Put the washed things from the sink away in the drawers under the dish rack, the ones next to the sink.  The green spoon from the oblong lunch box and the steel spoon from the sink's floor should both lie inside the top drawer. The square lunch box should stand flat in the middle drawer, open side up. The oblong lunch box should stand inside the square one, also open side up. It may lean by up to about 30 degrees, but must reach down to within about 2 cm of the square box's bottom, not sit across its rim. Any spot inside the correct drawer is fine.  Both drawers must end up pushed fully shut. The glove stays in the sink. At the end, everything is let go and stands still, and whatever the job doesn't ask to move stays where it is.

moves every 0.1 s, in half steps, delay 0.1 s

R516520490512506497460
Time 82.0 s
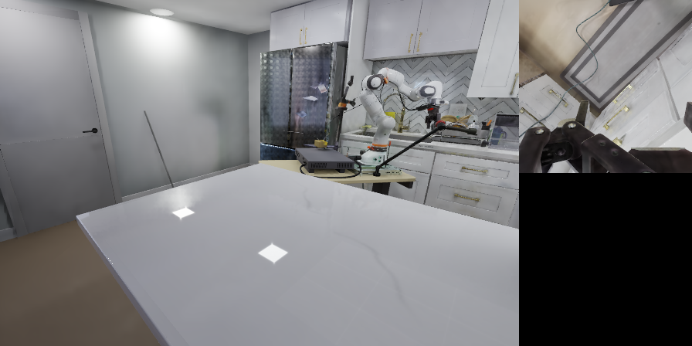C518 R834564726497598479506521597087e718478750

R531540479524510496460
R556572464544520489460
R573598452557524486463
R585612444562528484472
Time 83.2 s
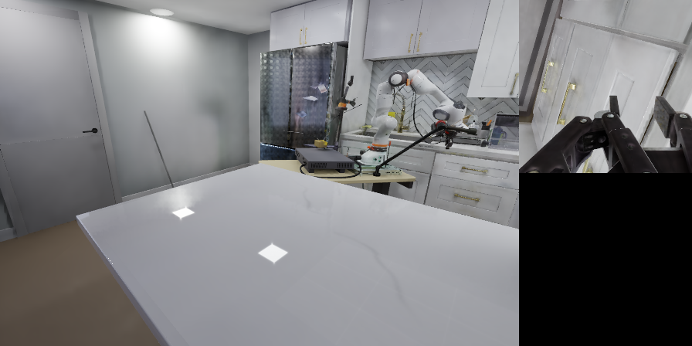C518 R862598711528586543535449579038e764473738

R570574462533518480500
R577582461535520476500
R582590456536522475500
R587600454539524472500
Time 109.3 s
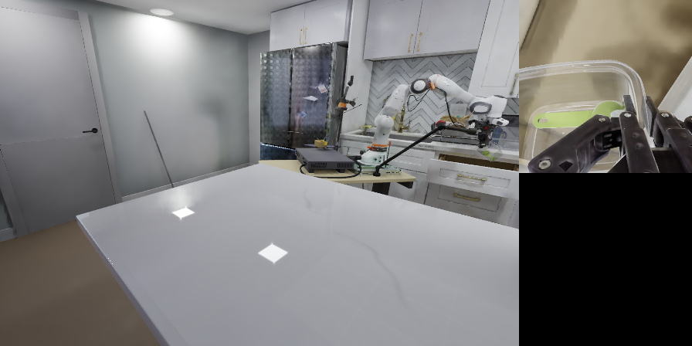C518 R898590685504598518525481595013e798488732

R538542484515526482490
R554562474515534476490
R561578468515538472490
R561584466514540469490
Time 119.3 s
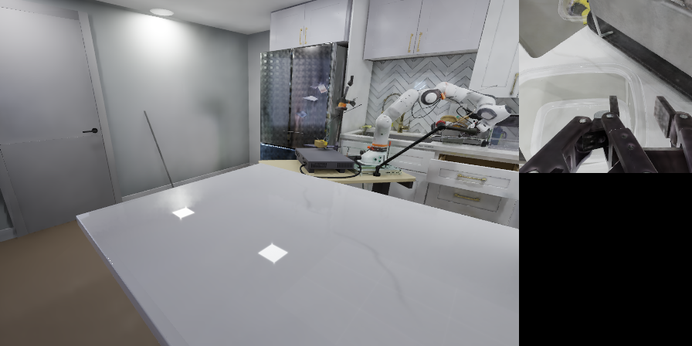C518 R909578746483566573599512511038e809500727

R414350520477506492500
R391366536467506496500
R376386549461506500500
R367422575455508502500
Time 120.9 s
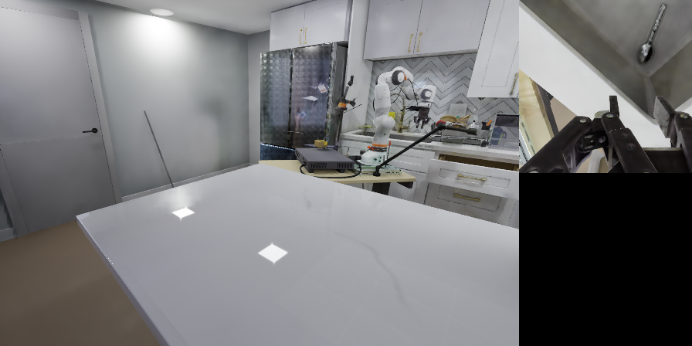C518 R854577799491599489600509499038e759472759

R531660571473490492500
R544666558483498494500
R554670546488504497500
R560654532498514499500
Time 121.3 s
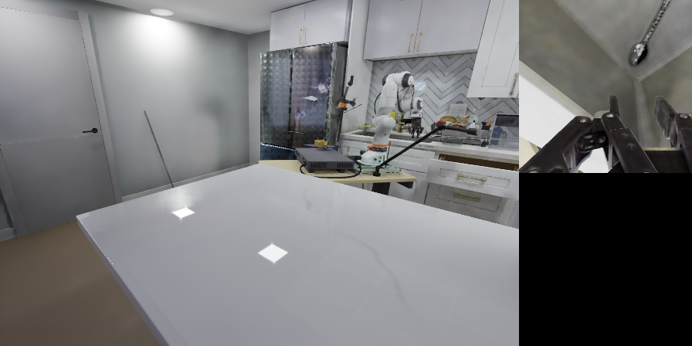C518 R856602805498596473600504506038e776476760

R565636521504520502500
R562604513508524502500
R560576508506524501500
R549546509504520500500
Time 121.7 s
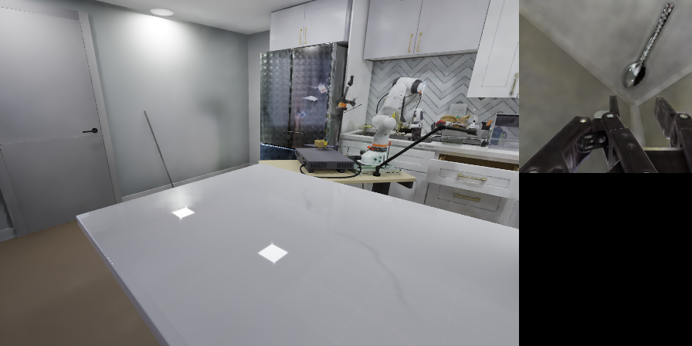C518 R862621805495597475600505500038e793484759

R541524512503516499500
R531508514503512497500
R526498516502510496500
R523494513501510498500
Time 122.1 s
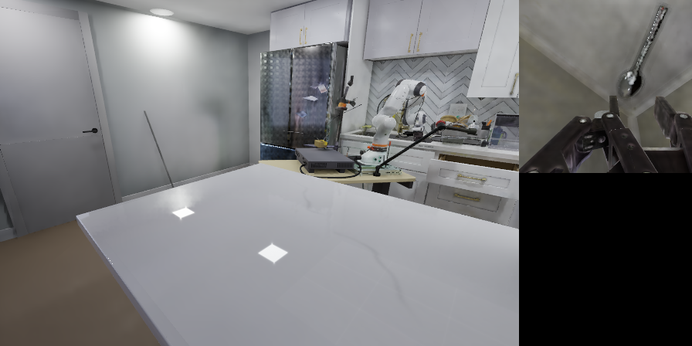C518 R864625805494597477600506497038e798487759

R521494512499508497500
R521494512499508497500
R520494509499508497500
R516496507498508499500
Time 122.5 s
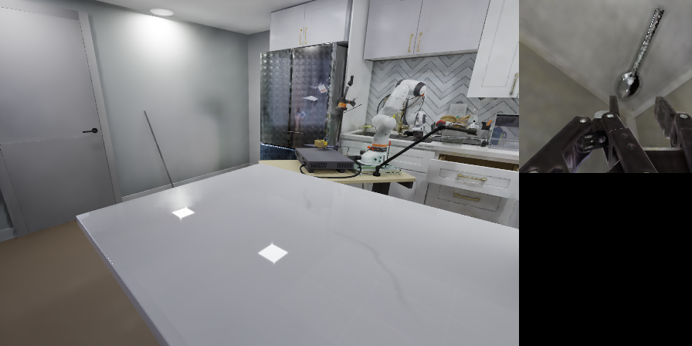C518 R865625805495597477600504496038e798487759

R511498505
hold
hold
R496500498
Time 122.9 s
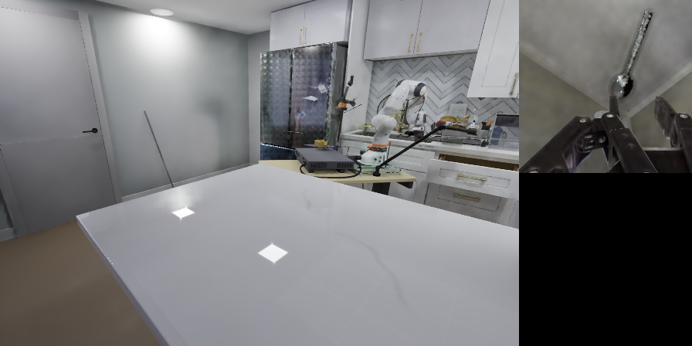C518 R867625806494597477600504493038e799488760

R495498498
R495498498
R496498500
R496496500
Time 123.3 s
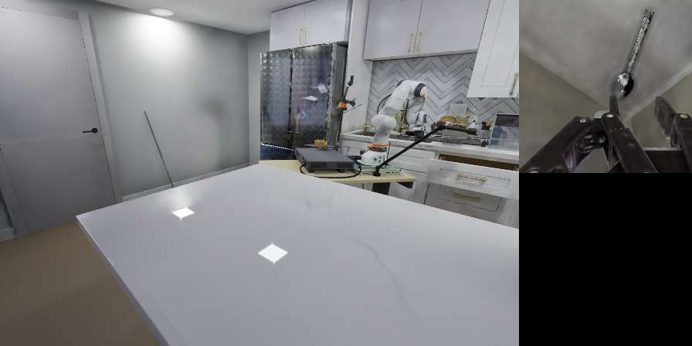C518 R867625806494597476600505493038e800488760

R496496500
R496496500
R498496499
R498496499
R502526495498500499492
R506556492496500498492
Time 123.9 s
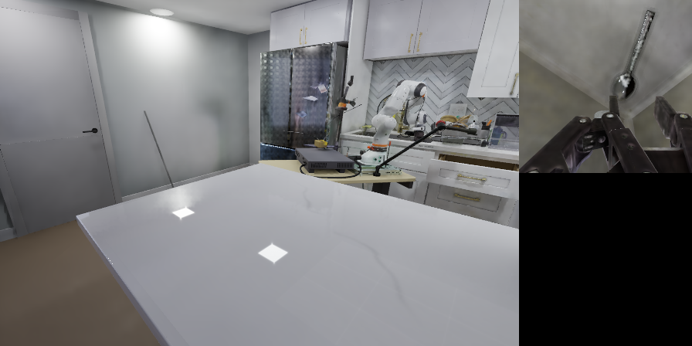C518 R867625806493597477600505492036e801489760

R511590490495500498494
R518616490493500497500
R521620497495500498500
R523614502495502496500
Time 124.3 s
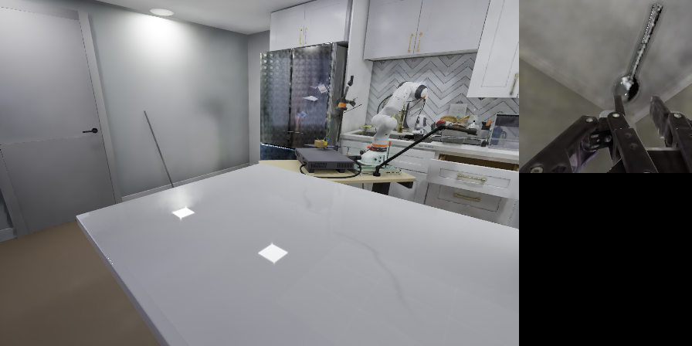C518 R866636803493596472600505492030e805493762

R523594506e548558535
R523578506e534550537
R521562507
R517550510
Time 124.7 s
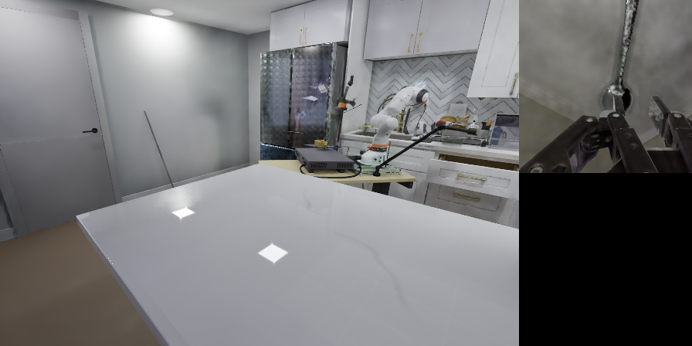C518 R868648803493595471599505491030e811500766

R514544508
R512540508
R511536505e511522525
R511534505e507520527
